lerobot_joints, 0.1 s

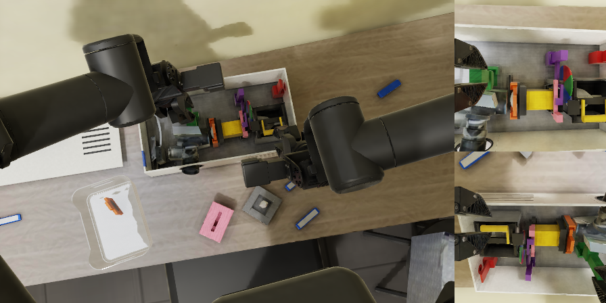R joints 84 -138 -67 -135 -83 68 -32, 359 -109 131, 40 11 -91, 91 1 41, 22. L joints 74 154 52 -96 64 39 -29, 455 85 111, -1 -22 -98, -100 0 1, 20. Camera 202 34 990, 16 -3 -99, -16 -99 0
{"right_j1.pos": 84.3, "right_j2.pos": -137.5, "right_j3.pos": -67.4, "right_j4.pos": -135.4, "right_j5.pos": -82.7, "right_j6.pos": 67.9, "right_j7.pos": -31.5, "right_grip.pos": 20, "left_j1.pos": 73.7, "left_j2.pos": 153.9, "left_j3.pos": 51.9, "left_j4.pos": -96.5, "left_j5.pos": 64.4, "left_j6.pos": 39.0, "left_j7.pos": -28.5, "left_grip.pos": 18}

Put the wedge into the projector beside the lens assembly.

{"right_j1.pos": 84.3, "right_j2.pos": -137.5, "right_j3.pos": -67.4, "right_j4.pos": -135.4, "right_j5.pos": -82.7, "right_j6.pos": 67.9, "right_j7.pos": -31.5, "right_grip.pos": 19, "left_j1.pos": 74.6, "left_j2.pos": 154.2, "left_j3.pos": 51.7, "left_j4.pos": -95.8, "left_j5.pos": 64.0, "left_j6.pos": 38.6, "left_j7.pos": -28.0, "left_grip.pos": 0}
